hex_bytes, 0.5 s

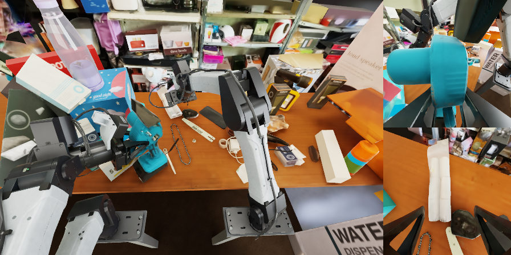R -51 493 598, -27 81 52, 89 1 45, 93. L -136 364 259, 74 31 60, 64 -5 -77, 36. Camera 573, 2 76 65, 100 -3 0

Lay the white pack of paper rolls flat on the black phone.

8277AC8B482B8147DC109800800800800800800FFF
